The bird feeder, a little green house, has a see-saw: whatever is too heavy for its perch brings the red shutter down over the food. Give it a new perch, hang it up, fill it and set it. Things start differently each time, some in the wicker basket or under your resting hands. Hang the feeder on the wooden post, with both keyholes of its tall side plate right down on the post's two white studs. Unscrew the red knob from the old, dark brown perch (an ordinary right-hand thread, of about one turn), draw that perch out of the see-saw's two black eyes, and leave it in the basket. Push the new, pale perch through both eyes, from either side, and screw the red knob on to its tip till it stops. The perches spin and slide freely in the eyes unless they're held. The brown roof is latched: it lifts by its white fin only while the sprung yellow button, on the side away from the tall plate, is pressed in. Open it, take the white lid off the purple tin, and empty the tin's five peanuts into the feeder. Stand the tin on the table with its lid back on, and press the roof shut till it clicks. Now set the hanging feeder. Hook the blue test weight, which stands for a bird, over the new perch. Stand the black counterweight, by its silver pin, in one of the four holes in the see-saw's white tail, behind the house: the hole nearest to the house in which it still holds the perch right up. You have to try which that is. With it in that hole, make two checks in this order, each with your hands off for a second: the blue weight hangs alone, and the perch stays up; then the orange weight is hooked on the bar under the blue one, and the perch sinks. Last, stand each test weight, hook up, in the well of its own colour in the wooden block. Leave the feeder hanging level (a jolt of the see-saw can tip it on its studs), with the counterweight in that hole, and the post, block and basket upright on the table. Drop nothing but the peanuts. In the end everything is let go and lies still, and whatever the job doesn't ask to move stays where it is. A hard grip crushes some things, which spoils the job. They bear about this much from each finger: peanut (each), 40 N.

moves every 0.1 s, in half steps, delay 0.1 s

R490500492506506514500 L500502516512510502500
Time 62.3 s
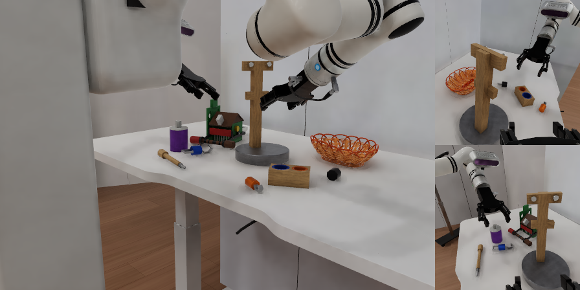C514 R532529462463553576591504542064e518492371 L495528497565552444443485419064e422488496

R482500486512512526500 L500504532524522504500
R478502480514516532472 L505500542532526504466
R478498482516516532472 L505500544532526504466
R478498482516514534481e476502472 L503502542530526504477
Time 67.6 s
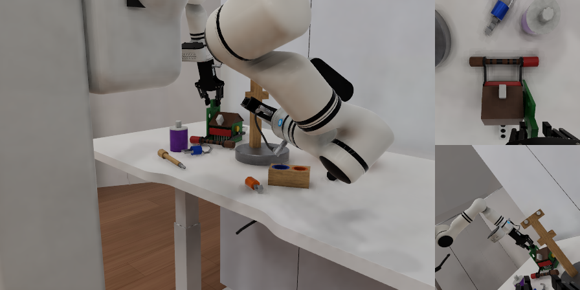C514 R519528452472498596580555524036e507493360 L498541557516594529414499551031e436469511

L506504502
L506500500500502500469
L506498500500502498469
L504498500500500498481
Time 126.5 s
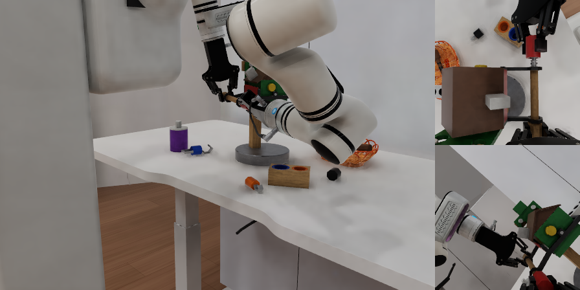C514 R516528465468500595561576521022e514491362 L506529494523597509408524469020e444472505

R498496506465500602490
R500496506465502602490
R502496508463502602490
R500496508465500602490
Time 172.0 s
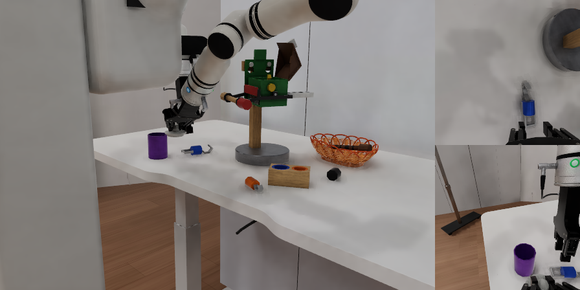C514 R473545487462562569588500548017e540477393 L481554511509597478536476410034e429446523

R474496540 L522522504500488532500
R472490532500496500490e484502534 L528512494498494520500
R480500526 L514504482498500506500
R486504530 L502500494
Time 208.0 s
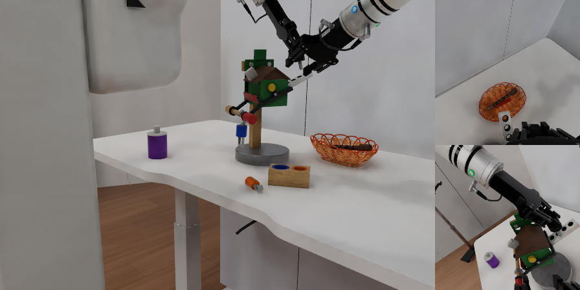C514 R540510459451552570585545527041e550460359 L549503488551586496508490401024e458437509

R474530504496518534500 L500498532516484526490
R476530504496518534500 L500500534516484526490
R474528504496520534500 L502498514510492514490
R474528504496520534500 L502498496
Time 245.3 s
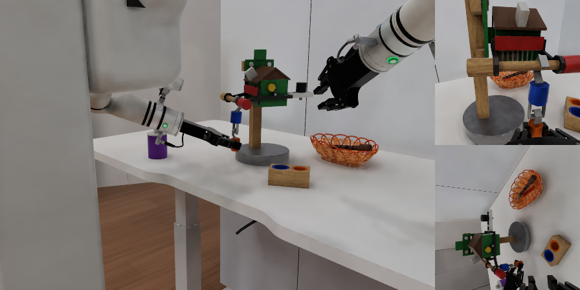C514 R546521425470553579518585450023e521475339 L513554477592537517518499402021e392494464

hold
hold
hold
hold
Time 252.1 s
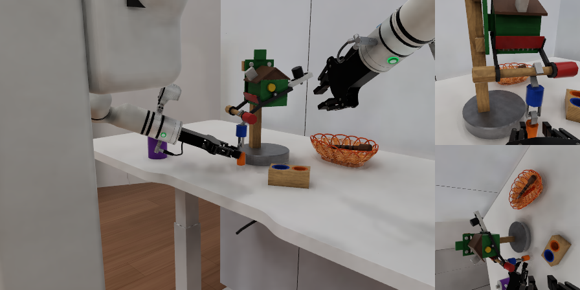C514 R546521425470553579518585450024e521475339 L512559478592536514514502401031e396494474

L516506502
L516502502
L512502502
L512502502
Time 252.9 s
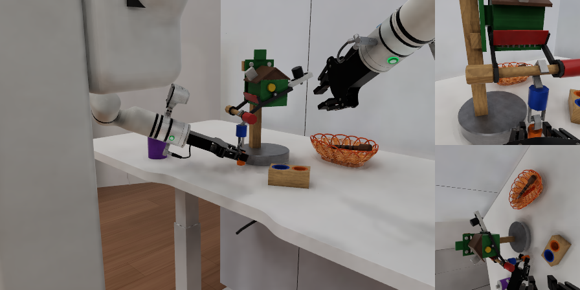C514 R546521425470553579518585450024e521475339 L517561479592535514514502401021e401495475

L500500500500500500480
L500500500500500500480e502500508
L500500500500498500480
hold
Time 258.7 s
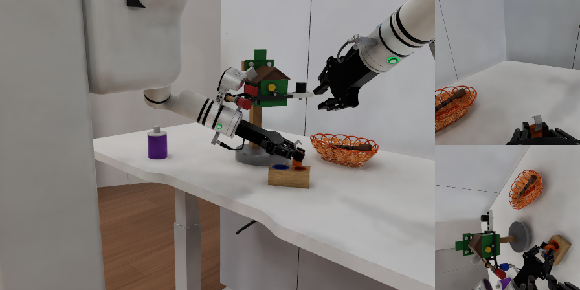C514 R546521425470553579518585450024e521475339 L545552448590539482478505403021e424496477

L508502496
L506498496
L504498498
hold
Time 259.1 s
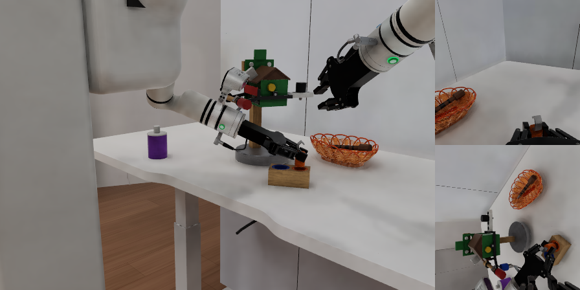C514 R546521425470553579518585450024e521475339 L546553448590539482478506403021e426495478

hold
hold
L500502500
L500508500
L500510504
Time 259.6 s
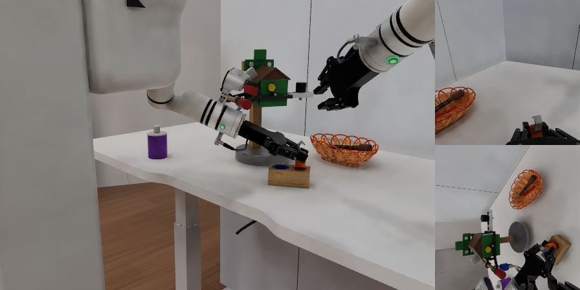C514 R546521425470553579518585450024e521475339 L546553447590539481478504403021e427495479

L500506506
L500506504502502502490
L500510502e510496508
L500512502502500504490
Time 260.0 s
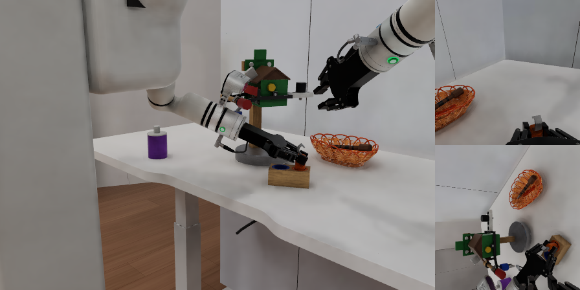C514 R546521425470553579518585450024e521475339 L546555448590540481477505403021e428494480

L500512502
L500512498498498504490e510498502
L500508500
hold
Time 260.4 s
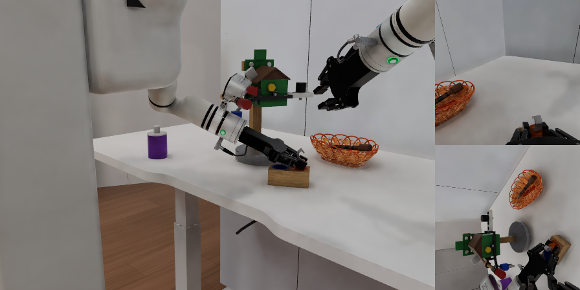C514 R546521425470553579518585450024e521475339 L546557448589542482478505403021e430494480

hold
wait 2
L500500502500500500514
L500500502500500500509
L500500500500500500507
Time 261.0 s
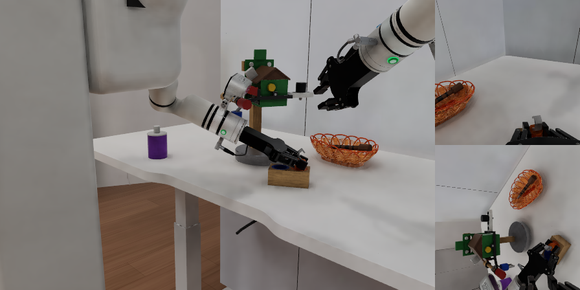C514 R546521425470553579518585450024e521475339 L546557448589542482478505403029e430494480

hold
hold
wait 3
L474484506
L446468511
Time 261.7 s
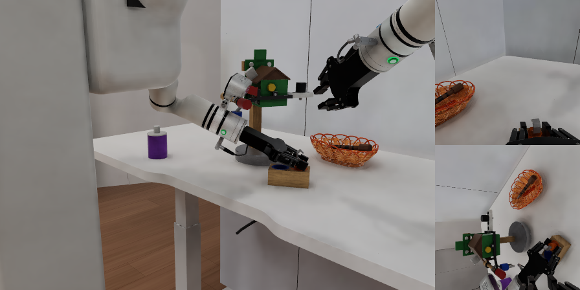C514 R546521425470553579518585450024e521475339 L545555448589541481476508403029e426494480

L428482525494490500500
L424502533494484500500e424498511
L426504533496482496500e442488531
L452502529500488496500
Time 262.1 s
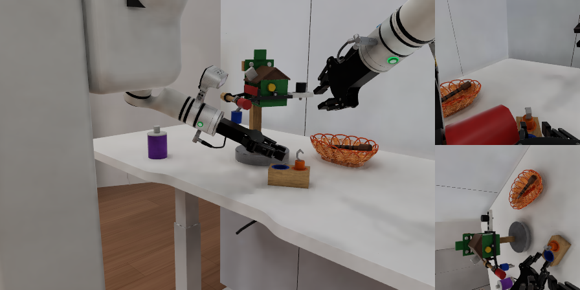C514 R546521425470553579518585450024e521475339 L531552452591539487484503401029e411496479

L452500527502490494505
L442496527500486492505
L428502533502486494500
L454500523500490496500
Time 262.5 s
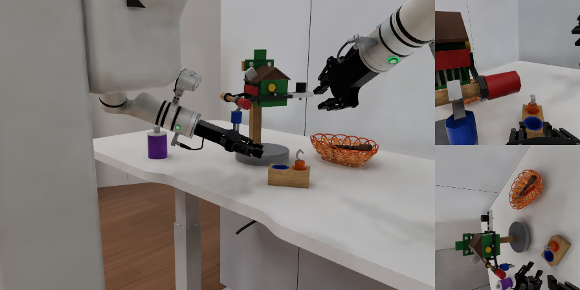C514 R546521425470553579518585450024e521475339 L520552457594534495493504400033e403494481

L458490527502490496500e450494479
L452476535502486496500e434488471
L436480541502484498500
L460490526500490498500
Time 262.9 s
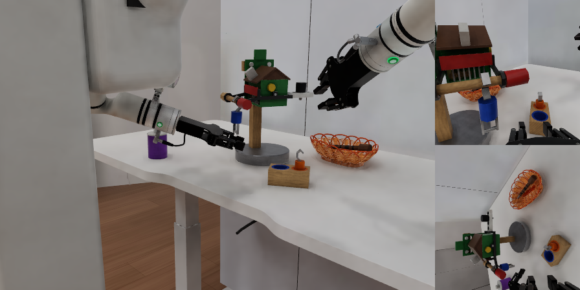C514 R546521425470553579518585450024e521475339 L511548463595531503501505400033e392491478

L460472538504488500500
L451442555508484500500e419468455
L475446564496482492500e450478477
L509464558486484484500
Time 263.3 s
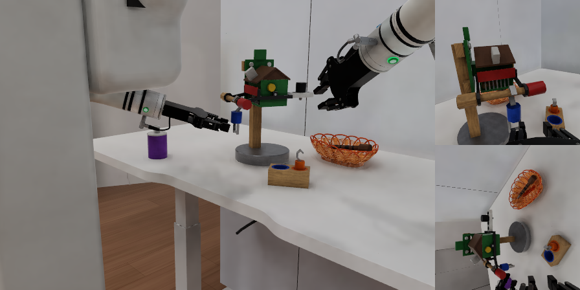C514 R546521425470553579518585450024e521475339 L504539472595529512511505401033e384488476

L520474534492492486500
L512486512
L504498498
hold
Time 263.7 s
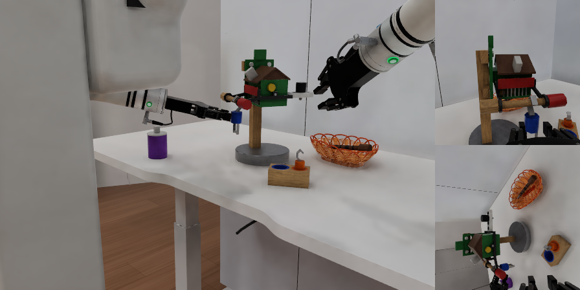C514 R546521425470553579518585450024e521475339 L507536477596524515515501401033e384488477

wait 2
L510502500500500502500
L518504502
L520502502
L518504502
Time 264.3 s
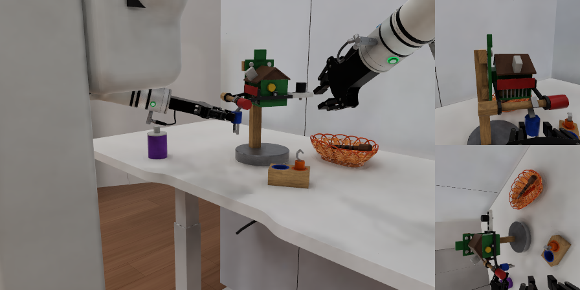C514 R546521425470553579518585450024e521475339 L509537477596525515515501401033e386489476

L516504502
L514504502
L512504502
L510502502
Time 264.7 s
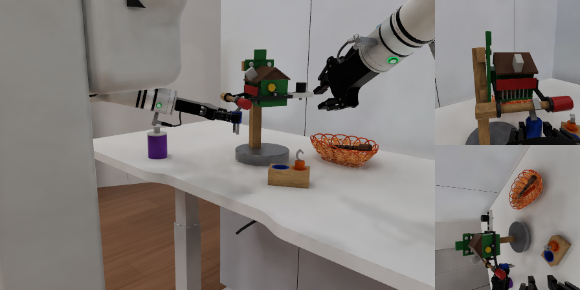C514 R546521425470553579518585450024e521475339 L512538477596525515515501401033e388490476

L510502502
L510502502
L506502500500500500467
L502500500500500500467
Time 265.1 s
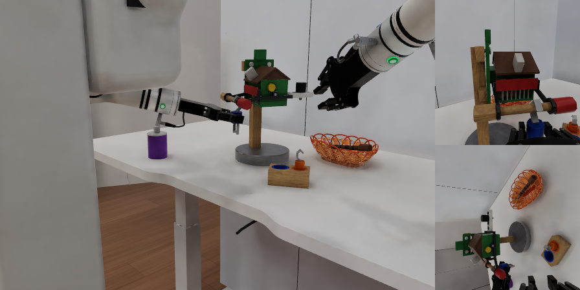C514 R546521425470553579518585450024e521475339 L514538477596525515515501401025e389491476

L500500500500500500476
L500500500500500500476
L500500500500500500476
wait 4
L502492500502500498490
L502484500504502494490
L510482506506502496490
L516488512510500500490
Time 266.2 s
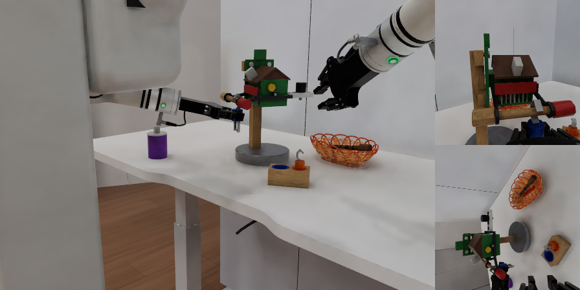C514 R546521425470553579518585450024e521475339 L514536478596523515514503401025e390491476

L524492512506498498490
L530498508
L526508508
L520512504
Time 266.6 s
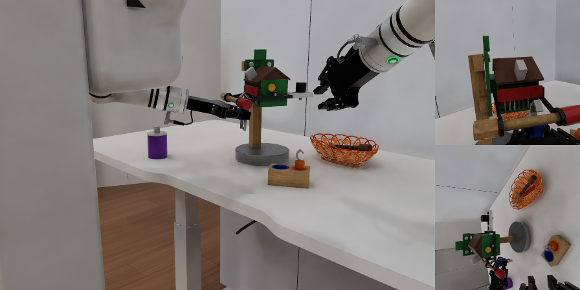C514 R546521425470553579518585450024e521475339 L519536480596522516515506401025e394492477

L510520500500502496490
L506522498498502496490
L486530492498502500490
L468532486496500500490
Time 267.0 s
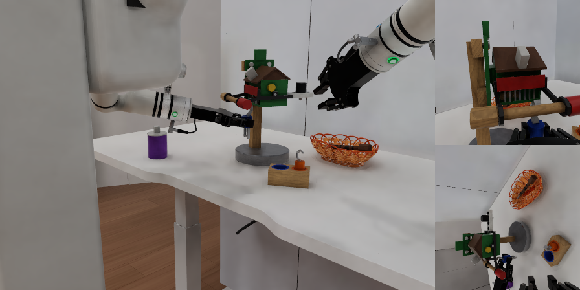C514 R546521425470553579518585450024e521475339 L519542479597521515515503401025e397493479

L454528481496500500490
L448516481496498500490
L469506458498512500490e478494496
L489504438500526500490e494494514
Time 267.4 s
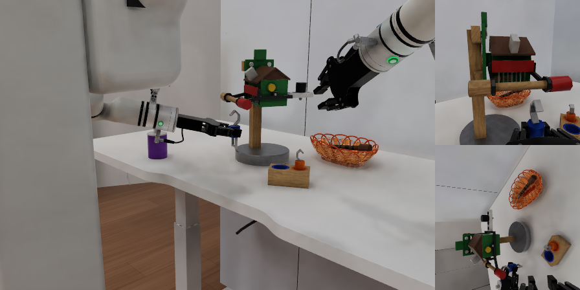C514 R546521425470553579518585450024e521475339 L511546473597522511511500401025e396492480

L519500436502530500490
L537502444502526500490
L532496466500516498490
L538496466500516498490
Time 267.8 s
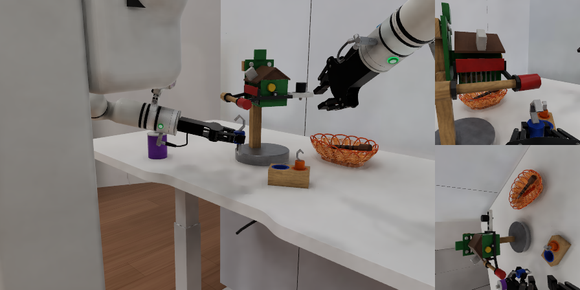C514 R546521425470553579518585450024e521475339 L516547462597522494494500400025e400492483

L550500463500518500490e544508503
L540496470500514498490e530508494
L536498474502512498490
L540504476502512500490
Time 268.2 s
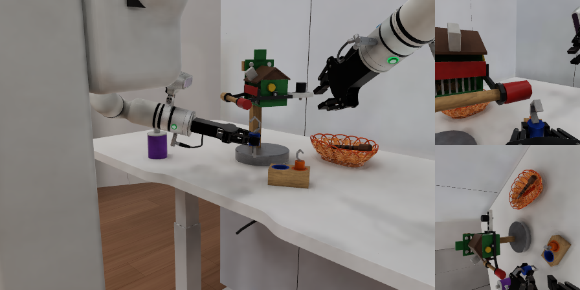C514 R546521425470553579518585450024e521475339 L523548457596522485485500401025e407493484

L546496475500514498490
L526496484500508498490
L520498490502506498490
L522500490500506498490
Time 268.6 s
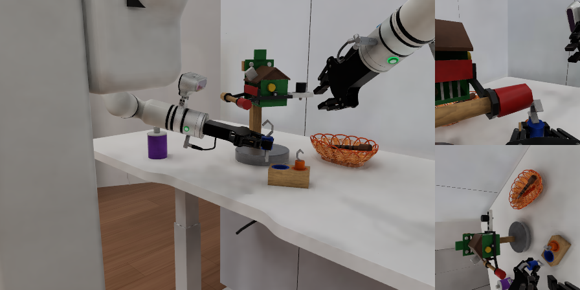C514 R546521425470553579518585450024e521475339 L529548454595522479478500402025e414493486

L524498490500506498490
L520496488500506498490
L516496490
L514498492502504498490e510502494
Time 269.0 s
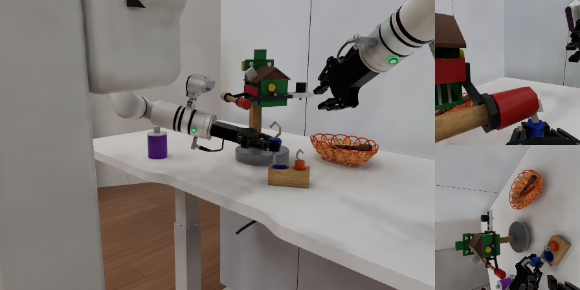C514 R546521425470553579518585450024e521475339 L533549452595522476475500403025e419493487

L512498494500504500490
L510500494
L512498494500504498490
L510498496
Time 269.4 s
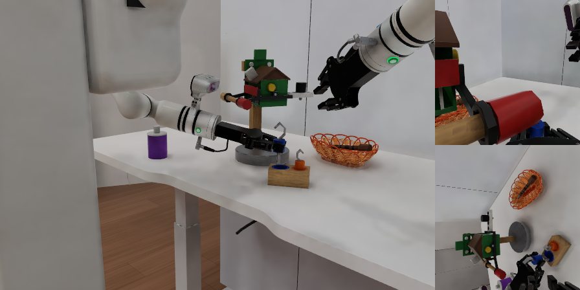C514 R546521425470553579518585450024e521475339 L535549451594522474473500404025e421493486

L506496496
L502496496
hold
hold
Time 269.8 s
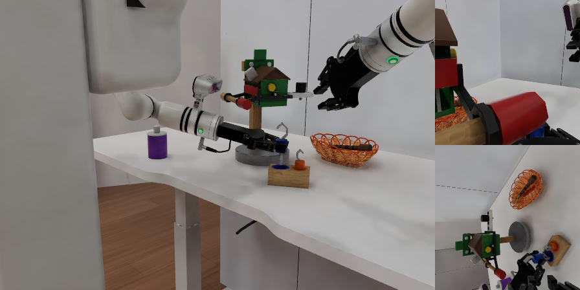C514 R546521425470553579518585450024e521475339 L536549451594521473472501404025e423493486

L502496498
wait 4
L500504500
L498508500
L498510500
L500510500500500502490
L500510500
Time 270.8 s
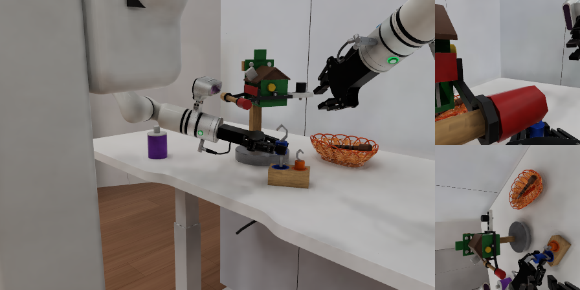C514 R546521425470553579518585450024e521475339 L536550451594521473472500404025e424493485

L498512500
L500512500
L500512498
L500510498e500506486
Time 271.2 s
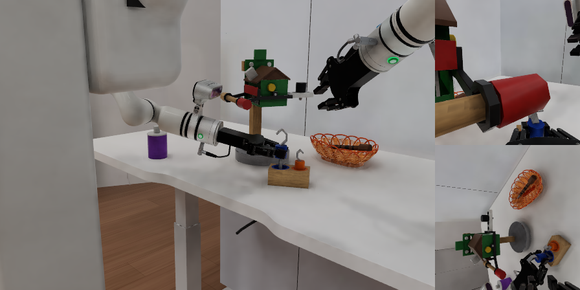C514 R546521425470553579518585450024e521475339 L536552451594522473472500404025e425494484

L500510500e498506486
L498514500
L498514500
L500512500
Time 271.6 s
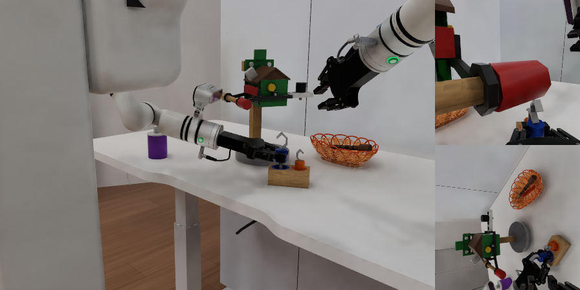C514 R546521425470553579518585450024e521475339 L536555451594522473472500404025e426494482

L500510498
L500510498502500502490
L500510498
L500508500
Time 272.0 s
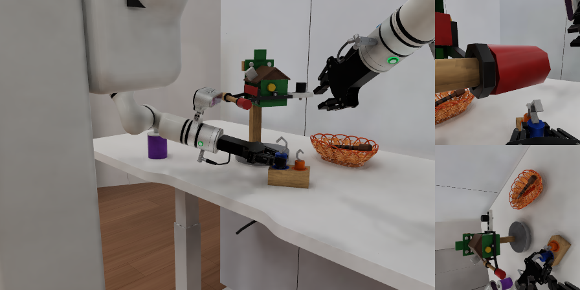C514 R546521425470553579518585450024e521475339 L536557451594523473472500404025e428494480

L500504502
hold
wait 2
L500500500500500500514
L500500500500500500509
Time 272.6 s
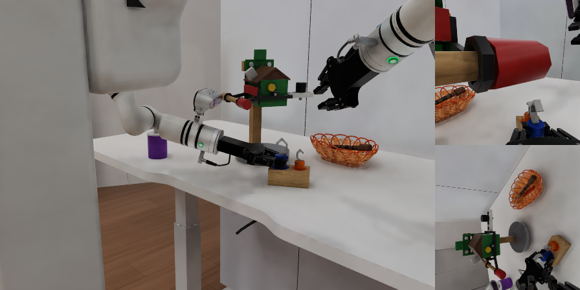C514 R546521425470553579518585450024e521475339 L536557451594523473472501404026e428495480

L500500500500500500507
hold
hold
hold
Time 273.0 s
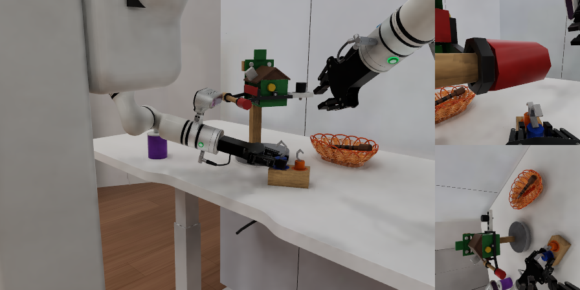C514 R546521425470553579518585450024e521475339 L536557451594523473472501404033e427494480

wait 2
L476490508
L458482513
L454492523
L460496520
L468492512
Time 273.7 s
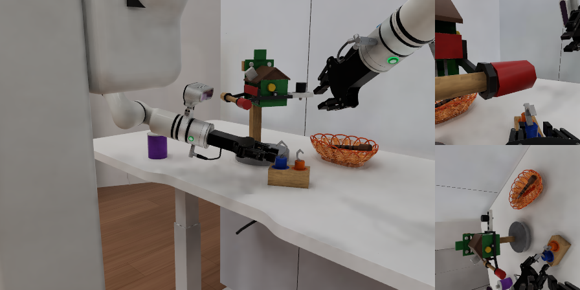C514 R546521425470553579518585450024e521475339 L529553452594522473472500404033e419494485

L472496512
L478496510
L482496508
L484498508
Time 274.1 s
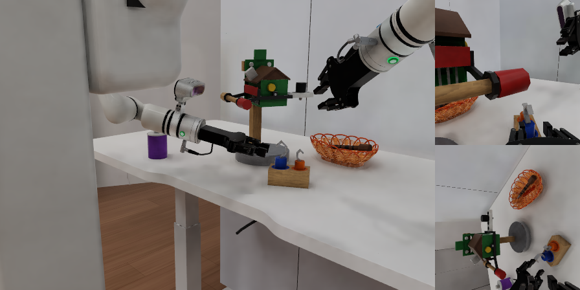C514 R546521425470553579518585450024e521475339 L525551454594522473472500404033e413493487

L486500506e478500494
L488500506e478502492
L486500506
L486498506
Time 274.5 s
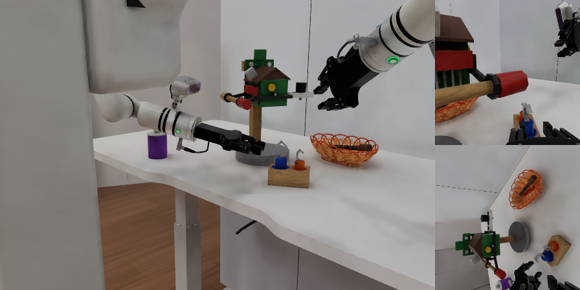C514 R546521425470553579518585450024e521475339 L523550454594522473472500404033e410493487

L490500506
L496502504
L498502502
hold
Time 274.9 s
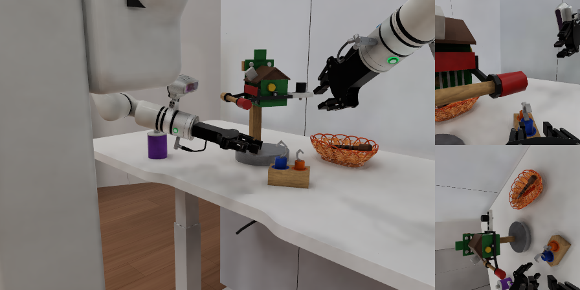C514 R546521425470553579518585450024e521475339 L522550455594523473472500404033e409493487

hold
L498502502
hold
hold
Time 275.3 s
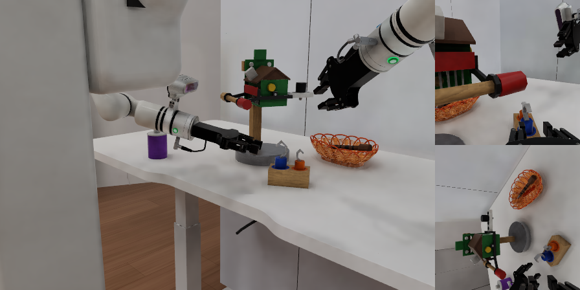C514 R546521425470553579518585450024e521475339 L522550455594523473472500404033e409493487

hold
hold
hold
hold
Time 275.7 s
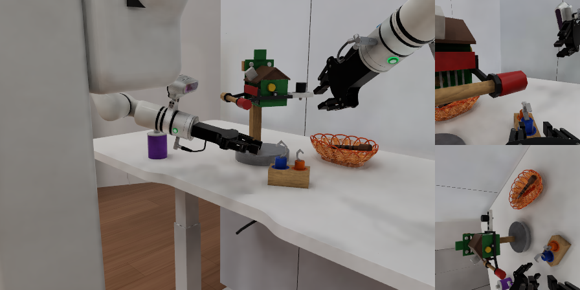C514 R546521425470553579518585450024e521475339 L522550455594523473472500404033e409493487

hold
hold
hold
hold
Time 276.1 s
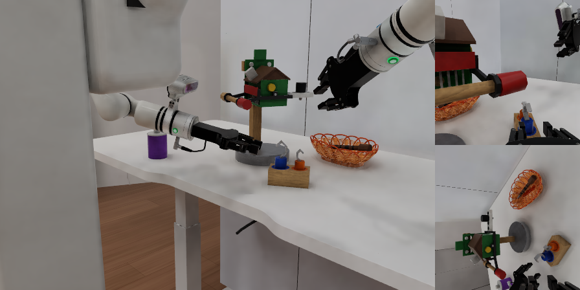C514 R546521425470553579518585450024e521475339 L522550455594523473472500404033e409493487

done
